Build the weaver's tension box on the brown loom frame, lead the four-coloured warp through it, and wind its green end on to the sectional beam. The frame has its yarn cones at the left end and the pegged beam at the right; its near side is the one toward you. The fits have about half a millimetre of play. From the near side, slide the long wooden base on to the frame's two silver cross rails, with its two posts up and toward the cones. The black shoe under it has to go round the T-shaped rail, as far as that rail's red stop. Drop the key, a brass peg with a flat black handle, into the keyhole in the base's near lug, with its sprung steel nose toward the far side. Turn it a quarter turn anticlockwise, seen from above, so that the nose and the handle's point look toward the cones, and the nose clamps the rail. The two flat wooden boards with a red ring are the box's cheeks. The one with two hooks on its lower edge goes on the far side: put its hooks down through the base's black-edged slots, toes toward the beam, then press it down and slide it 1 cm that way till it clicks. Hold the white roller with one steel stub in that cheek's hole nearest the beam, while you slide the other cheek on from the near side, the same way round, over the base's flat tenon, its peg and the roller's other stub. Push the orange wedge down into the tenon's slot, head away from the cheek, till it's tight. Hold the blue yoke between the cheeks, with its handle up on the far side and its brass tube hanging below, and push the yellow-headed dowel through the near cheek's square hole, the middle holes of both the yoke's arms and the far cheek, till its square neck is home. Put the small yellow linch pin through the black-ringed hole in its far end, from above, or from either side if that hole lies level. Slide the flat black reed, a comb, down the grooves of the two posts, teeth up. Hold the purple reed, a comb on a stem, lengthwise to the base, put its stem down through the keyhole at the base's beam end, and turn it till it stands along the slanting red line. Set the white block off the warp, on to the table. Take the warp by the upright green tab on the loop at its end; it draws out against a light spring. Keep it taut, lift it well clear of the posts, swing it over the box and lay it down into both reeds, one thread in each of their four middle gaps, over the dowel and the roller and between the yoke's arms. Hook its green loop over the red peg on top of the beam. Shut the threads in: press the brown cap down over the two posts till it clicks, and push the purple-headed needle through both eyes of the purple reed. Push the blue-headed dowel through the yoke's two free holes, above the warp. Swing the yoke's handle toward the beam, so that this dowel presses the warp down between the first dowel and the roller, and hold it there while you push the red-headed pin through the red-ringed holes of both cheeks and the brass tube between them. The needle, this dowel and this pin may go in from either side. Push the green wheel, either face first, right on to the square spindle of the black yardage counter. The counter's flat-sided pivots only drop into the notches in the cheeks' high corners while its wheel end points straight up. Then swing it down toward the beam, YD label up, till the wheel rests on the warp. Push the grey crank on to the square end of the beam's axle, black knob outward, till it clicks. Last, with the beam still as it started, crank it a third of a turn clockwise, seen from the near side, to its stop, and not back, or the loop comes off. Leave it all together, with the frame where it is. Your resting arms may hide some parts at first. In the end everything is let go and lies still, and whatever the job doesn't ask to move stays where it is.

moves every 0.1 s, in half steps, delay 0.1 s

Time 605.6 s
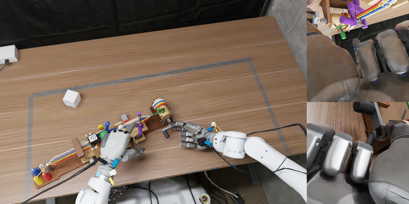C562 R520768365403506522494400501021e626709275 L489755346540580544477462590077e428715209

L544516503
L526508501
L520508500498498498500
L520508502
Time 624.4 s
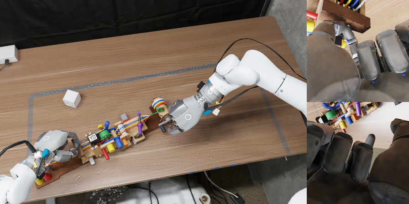C562 R520735353468585541580502560032e617666319 L432753337537593507481500598000e406690211

R491508492529484477500e482470519
R493510493529484477500e480466520
R495510493529482477500
R495512493529482477500
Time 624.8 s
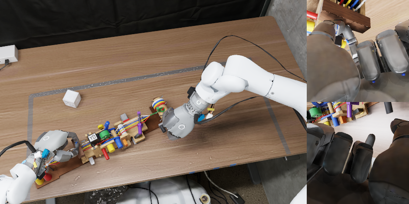C562 R519737352476580555572476566032e613662323 L432753337537593507481500598000e406690211

R493514493529482477500
R493518493531482480500e467474520
R493518493531482480500e467470520
R501518496531482478500
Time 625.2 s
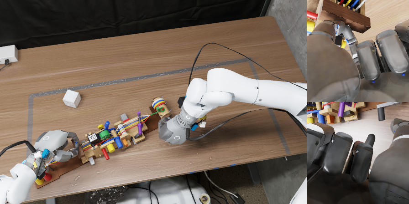C562 R518741352480569569559452565032e606660327 L432753337537593507481500598000e406690211

R499520496531482480500
R496522491528482481500
R495524487529482479500e443478521
R496522491529482477500e434464521
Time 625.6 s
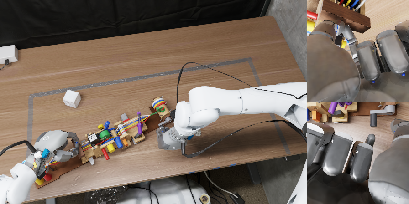C562 R518745351480556581544432558032e596659331 L432753337537593507481500598000e406690211

R498520502531480480500
R501522504533480480500
R503530496530480482500e435492509
R500532498530478482500
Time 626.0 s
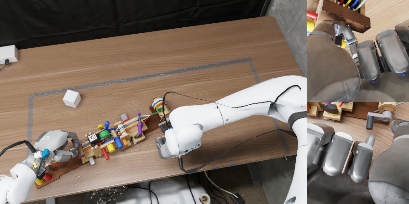C562 R516749351475539589527415545032e584656334 L432753337537593507481500598000e406690211

R504530501530478482500
R503532496528478481500e427502499
R503536495526480481500e417498495
R504530503531478480500
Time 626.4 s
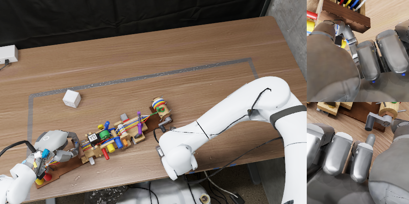C562 R516754351466524591511405529032e570658333 L432753337537593507481500598000e406690211

R503530505532478482500
R502534498530478482500e413516478
R502532500517486487500e428498481
R499518514509494494500
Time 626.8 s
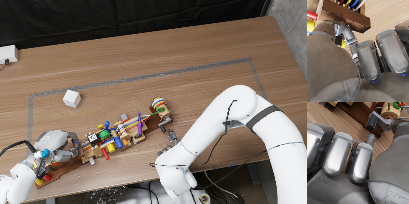C562 R516760351455511589498401512032e556660331 L432753337537593507481500598000e406690211

R498508520505498497500
R498510512e469482490
R498512508502498498500e460476486
R495506515507498497500
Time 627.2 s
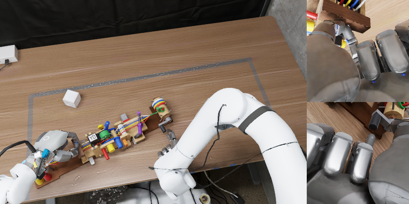C562 R515762354454510588497401510032e551658329 L432753337537593507481500598000e406690211

R497506516
R499506506
Re489490496
Re489488496
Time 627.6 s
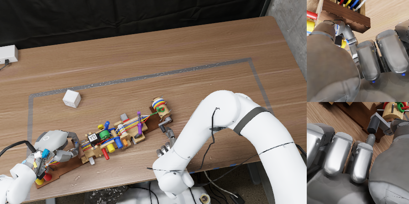C562 R514763355454509589496400508032e547657328 L432753337537593507481500598000e406690211

hold
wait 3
L498502498
L498506498
L499508496
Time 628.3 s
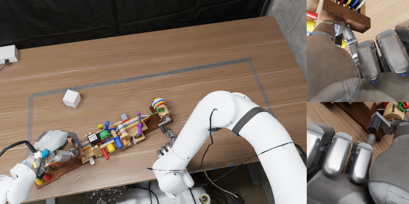C562 R514763356454509589496400507032e546656327 L432753337537593507481500598000e406690211

L499510496
L499510496
L499512494
L499514494
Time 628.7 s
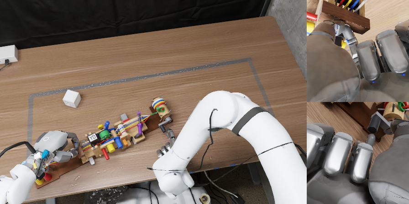C562 R514763356454509589496400507032e546656327 L432753337537593508482499598000e406690211

L500516492
L500518492
L500518492
L498518491
